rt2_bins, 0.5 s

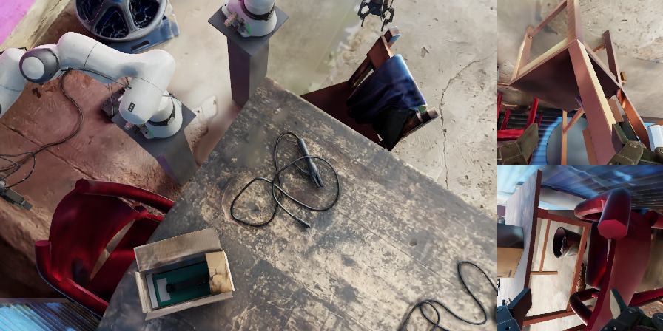R -133 -840 48, 83 8 -55, -52 -26 -82, 88. L 329 645 -160, 34 -63 -70, 90 42 6, 83. Camera 671 -555 2015, -15 18 -97, 75 66 0

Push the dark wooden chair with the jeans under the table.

0 126 125 84 144 121 112 0 141 113 85 120 133 139 15
